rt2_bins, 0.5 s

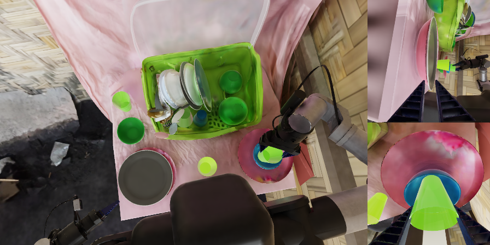R 188 -339 142, -21 13 -97, -50 -87 -1, 76. L 138 295 60, 49 -84 -24, 12 -21 97, 21. Camera 150 17 1076, 24 -5 -97, -22 -98 0

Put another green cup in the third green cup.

0 128 128 129 128 128 129 168 128 128 128 128 128 128 192
